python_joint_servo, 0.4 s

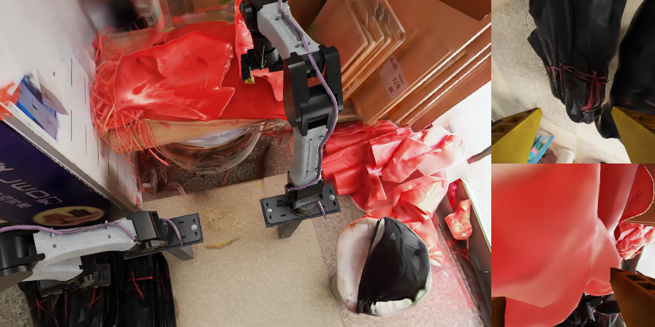R joints 6 107 92 -76 10 15, 345 -183 553, 0 -17 -98, -15 -97 17, 93. L joints 102 134 27 42 5 100, -45 475 261, 0 42 -91, 1 -91 -42, 94. Camera -198 11 1313, 37 -9 -93, -22 -98 0
right.servo_j([0.108, 1.866, 1.607, -1.331, 0.174, 0.257])
right.gripper.move(0.093)
left.servo_j([1.780, 2.346, 0.473, 0.728, 0.083, 1.747])
left.gripper.move(0.094)

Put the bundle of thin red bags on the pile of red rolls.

right.servo_j([0.127, 1.845, 1.661, -1.325, 0.182, 0.274])
right.gripper.move(0.094)
left.servo_j([1.780, 2.346, 0.474, 0.727, 0.083, 1.747])
